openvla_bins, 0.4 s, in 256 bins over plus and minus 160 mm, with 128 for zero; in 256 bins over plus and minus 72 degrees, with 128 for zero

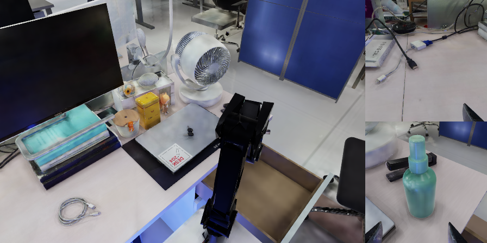R 234 5 931, 9 -37 92, 99 8 -7, 56. L -501 387 442, -60 -37 71, 79 -40 46, 87. Camera 921, 0 -75 -67

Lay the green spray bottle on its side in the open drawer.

133 112 166 128 129 129 220 128 128 128 128 128 128 255
